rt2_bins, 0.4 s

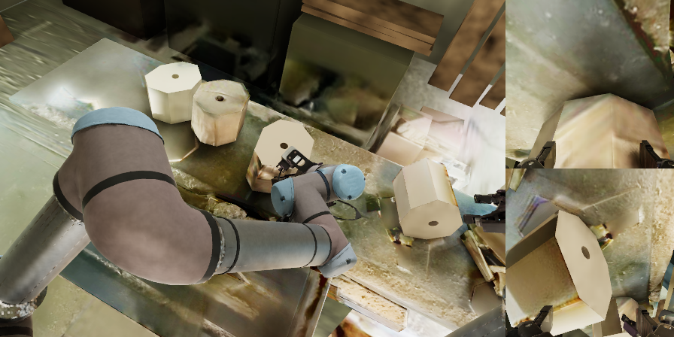R 600 -511 182, 31 67 -67, -86 50 11, 88. L 657 -59 63, 54 36 -76, -56 83 0, 88. Camera 18 -4 868, 62 5 -78, 22 -97 11

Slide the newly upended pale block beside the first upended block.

0 130 122 121 128 128 128 0 144 139 128 128 128 128 0
